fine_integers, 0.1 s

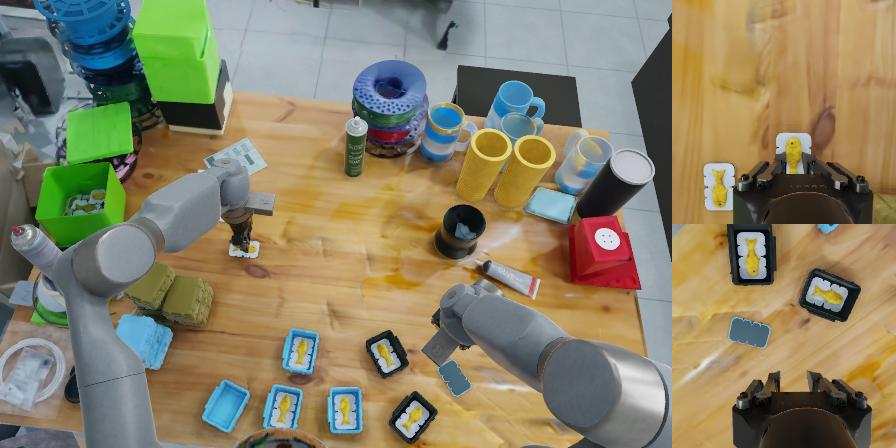R 401 -267 139, 20 -7 -98, 61 79 7, 34. L 605 221 45, 1 0 -100, -100 -1 -1, 21. Camera 42 -43 1233, 48 3 -88, 10 -99 2
40082,-26725,13938,9490,27665,-66,3363,60453,22102,4468,-22311,22046,-60,2086

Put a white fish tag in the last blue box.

40078,-26710,13920,9505,27681,-60,3454,60355,22032,4555,-22357,22080,-130,0
